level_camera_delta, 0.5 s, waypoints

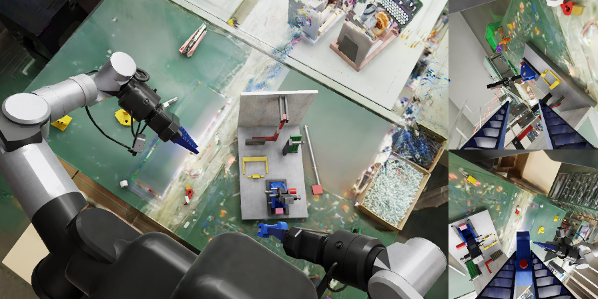R 107 788 47, -60 77 21, -79 -62 5, 20. L -81 936 275, 66 52 -54, -14 79 60, 45. Camera 1130, 0 96 28, 100 0 0

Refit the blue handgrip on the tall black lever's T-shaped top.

R582569550514495442480 L500500500500500500501
